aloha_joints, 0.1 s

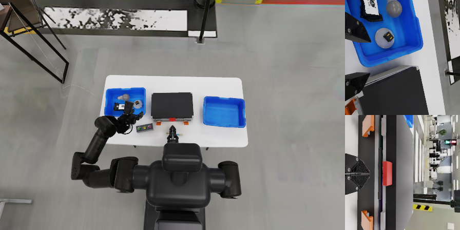R joints 2 -14 63 -90 -10 -11 -57, 346 39 65, 97 6 -24, 7 -100 0, 0. L joints 4 55 11 -130 92 68 37, 417 289 183, 60 -14 -79, -23 -97 0, 54. Camera 26 19 1330, 31 2 -95, 5 -100 0
[0.072, 0.966, 0.185, -2.270, 1.607, 1.179, 0.646, 0.51, 0.042, -0.246, 1.097, -1.572, -0.178, -0.197, -1.002, 0.00]

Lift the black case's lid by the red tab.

[0.074, 0.968, 0.185, -2.270, 1.609, 1.176, 0.646, 0.52, 0.034, -0.246, 1.100, -1.571, -0.183, -0.196, -1.004, 0.00]
